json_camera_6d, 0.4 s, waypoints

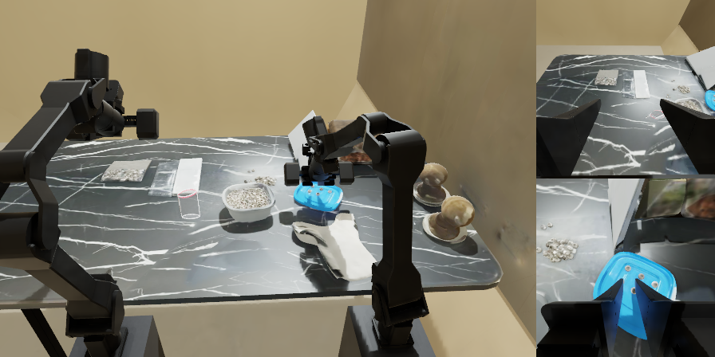R 136 13 1076, -2 36 93, 100 -2 2, 16. L -326 -103 842, -4 11 99, 100 -2 5, 86. Camera 675, 0 -82 -57
{"right": {"position": [0.136, 0.013, 1.076], "rotation": [-0.028, -0.934, 0.357, 0.999, -0.020, 0.024], "gripper": 0.016}, "left": {"position": [-0.326, -0.103, 0.842], "rotation": [-0.028, -0.994, 0.105, 0.999, -0.023, 0.047], "gripper": 0.086}}

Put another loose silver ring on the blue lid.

{"right": {"position": [0.006, -0.041, 1.150], "rotation": [-0.262, -0.928, 0.265, 0.943, -0.188, 0.274], "gripper": 0.018}, "left": {"position": [-0.326, -0.103, 0.842], "rotation": [-0.028, -0.994, 0.105, 0.999, -0.023, 0.047], "gripper": 0.086}}
